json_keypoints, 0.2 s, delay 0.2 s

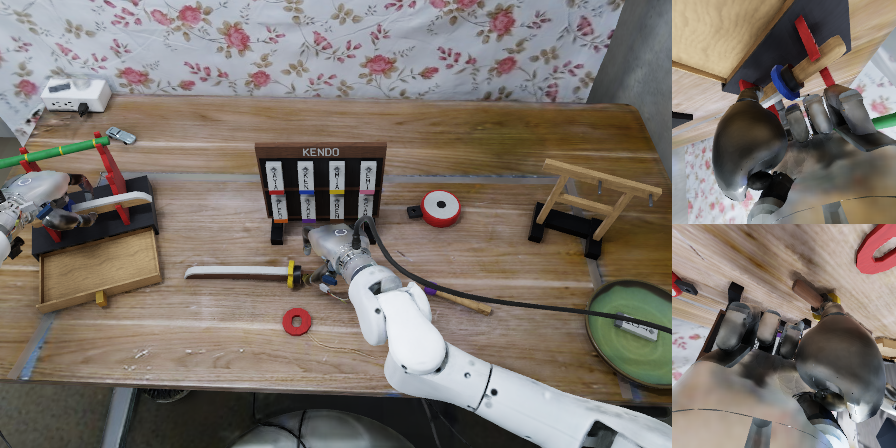R 511 19 62, 17 54 -83, -99 6 -16, 38, tips 29 -135 247, 29 -183 246, 29 -143 144, 51 -138 138, 63 -148 117. L 621 435 94, 28 -20 -94, 93 31 21, 23, tips -43 152 228, -40 184 228, -14 157 133, 6 160 130, 24 168 117. Camera 32 -28 877, 57 0 -82, -1 -100 0
{"right": {"points": [491.4, -45.3, 161.7, 539.7, 17.3, 66.9, 482.9, 20.7, 57.8], "thumb": [28.6, -134.9, 247.1], "index": [28.8, -183.4, 246.1], "middle": [28.6, -142.8, 144.4], "ring": [50.8, -138.5, 137.7], "little": [63.4, -148.1, 117.0]}, "left": {"points": [587.6, 459.4, 206.3, 641.2, 441.5, 98.3, 601.6, 428.5, 89.2], "thumb": [-42.8, 152.3, 228.3], "index": [-40.5, 184.4, 227.5], "middle": [-14.1, 157.5, 133.1], "ring": [5.5, 159.9, 130.3], "little": [23.5, 168.2, 116.8]}}

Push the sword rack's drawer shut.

{"right": {"points": [491.2, -45.2, 161.8, 538.9, 17.4, 66.9, 483.4, 20.8, 57.9], "thumb": [28.5, -134.6, 247.2], "index": [29.0, -182.8, 245.9], "little": [63.3, -148.3, 117.0]}, "left": {"points": [584.9, 459.2, 217.9, 640.3, 442.2, 110.3, 596.8, 427.9, 100.3], "thumb": [-43.3, 151.4, 228.6], "index": [-40.8, 185.4, 227.9]}}
